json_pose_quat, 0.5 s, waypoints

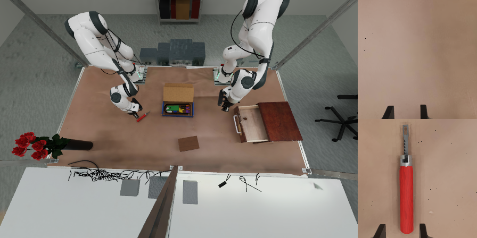R 515 -393 113, 0 0 -100, 73 69 0, 39. L 477 399 232, -2 -1 -100, -98 21 2, 30. Camera 854 35 1063, -31 -2 -95, -2 100 -1
{"right": {"position": [0.515, -0.393, 0.113], "rotation": [0.001, -0.396, -0.918, 0.001], "gripper": 0.039}, "left": {"position": [0.477, 0.399, 0.232], "rotation": [0.012, 0.627, -0.779, -0.003], "gripper": 0.030}}

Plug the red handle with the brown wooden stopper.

{"right": {"gripper": 0.038}, "left": {"position": [0.523, 0.603, 0.246], "rotation": [0.000, 0.590, -0.808, 0.001], "gripper": 0.031}}
